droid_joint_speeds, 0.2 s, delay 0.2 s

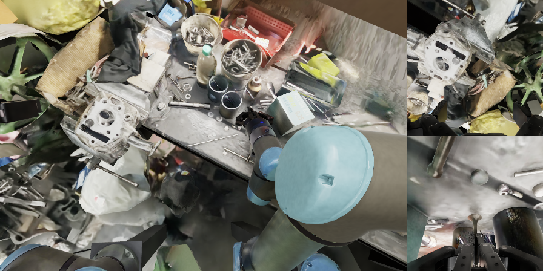R joints 81 -63 149 -227 -83 -5, 503 -190 53, 76 0 -65, 1 100 1, 5. L joints 73 -127 111 -103 -82 -16, 372 336 426, 49 0 -87, -2 100 -1, 87. Camera 194 15 815, 28 -4 -96, -4 -100 3

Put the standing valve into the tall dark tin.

[-0.04, -0.93, -0.50, 2.06, 0.07, -0.32, 1.00, 0.00, 0.00, 0.00, 0.00, 0.00, 0.00, 0.00]
